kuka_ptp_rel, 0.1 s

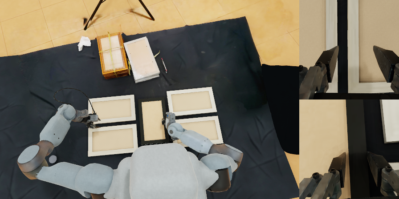R joints -56 58 -28 89 74 -17 42, 368 -111 25, 44 12 -89, -1 -99 -14, 33. L joints 16 -21 53 -74 -18 -7 59, 355 372 157, -10 -41 -91, -99 1 10, 51. Camera 71 17 1495, 31 -2 -95, -10 -99 -2

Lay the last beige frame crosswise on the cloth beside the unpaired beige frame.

R: PTP_REL {A1 -0.04, A2 -0.09, A3 -0.15, A4 -0.15, A5 -0.63, A6 0.23, A7 -0.56}
R: GRIP(0.0)
L: GRIP(52.3)
